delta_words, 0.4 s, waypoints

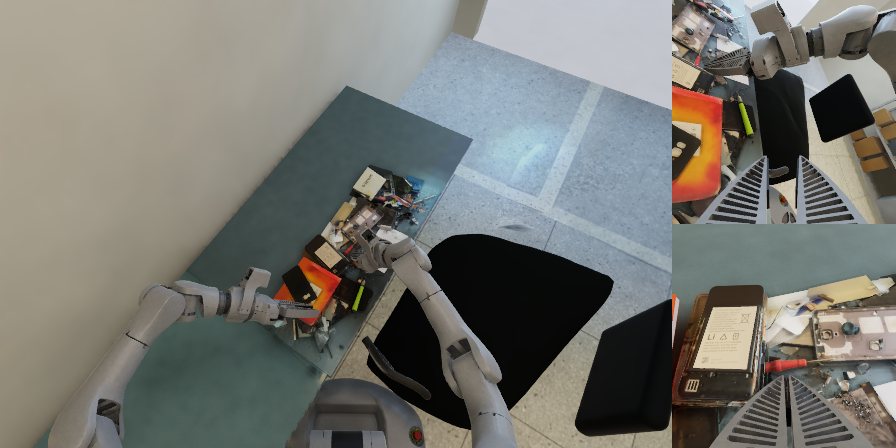R 45 1261 598, -40 83 40, 71 0 71, 1. L -84 1094 353, 83 55 10, 51 -67 -54, 31. Camera 1279, -1 87 50, 100 1 0

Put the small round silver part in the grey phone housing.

R left 1 up 19 tipaway 0 close 1 L right 0 tipaway 0 open 1
